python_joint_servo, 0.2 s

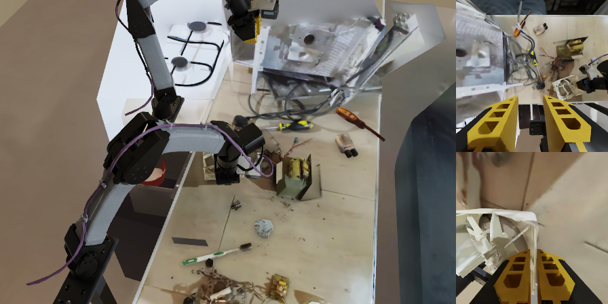R joints 48 127 94 -48 -16 32, 265 91 26, -10 30 -95, 30 -90 -31, 5. L joints 25 81 102 -85 12 22, 275 373 322, 47 0 -88, 0 -100 0, 32. Camera 452 -639 1040, -15 62 -77, 97 25 1
right.servo_j([0.845, 2.220, 1.641, -0.830, -0.277, 0.553])
right.gripper.move(0.005)
left.servo_j([0.438, 1.410, 1.778, -1.484, 0.208, 0.389])
left.gripper.move(0.032)

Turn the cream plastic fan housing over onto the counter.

right.servo_j([0.843, 2.227, 1.636, -0.829, -0.283, 0.559])
right.gripper.move(0.000)
left.servo_j([0.435, 1.407, 1.772, -1.481, 0.208, 0.391])
